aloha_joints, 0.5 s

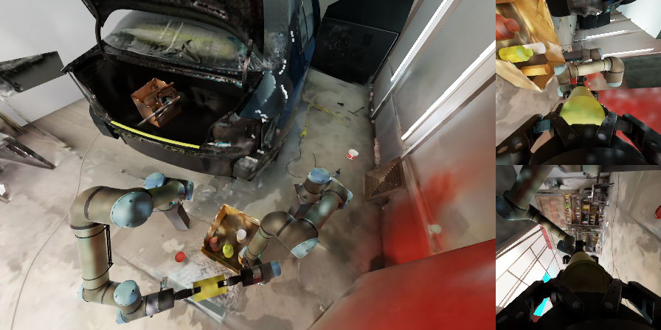R joints -142 -12 81 -258 -117 -98, -489 128 486, -18 97 13, 5 14 -99, 81. L joints 257 -50 105 -77 -26 -64, -501 209 497, 19 -97 -16, -5 -18 98, 79. Camera -578 33 1508, 63 -8 -77, -7 -100 4
[4.479, -0.879, 1.828, -1.351, -0.458, -1.118, 0.90, -2.478, -0.208, 1.405, -4.499, -2.045, -1.708, 0.92]

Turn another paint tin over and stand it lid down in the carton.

[4.479, -0.879, 1.828, -1.352, -0.458, -1.118, 0.44, -2.478, -0.206, 1.403, -4.500, -2.045, -1.708, 1.00]
